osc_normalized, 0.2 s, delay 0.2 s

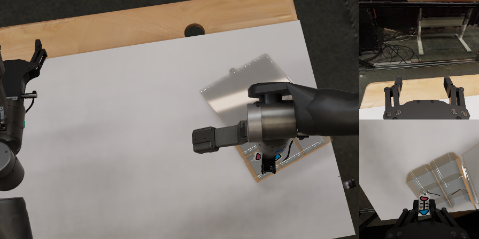R 277 -210 128, -2 -11 -99, 98 -18 0, 19. L 571 220 216, 95 -15 -28, -16 -99 1, 72. Camera 99 3 1177, 26 -6 -96, -21 -98 0

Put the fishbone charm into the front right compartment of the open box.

[0.075, -0.258, -0.063, -0.033, 0.001, -0.158, 1.00, 0.000, 0.000, 0.000, 0.000, 0.000, 0.000, -1.00]
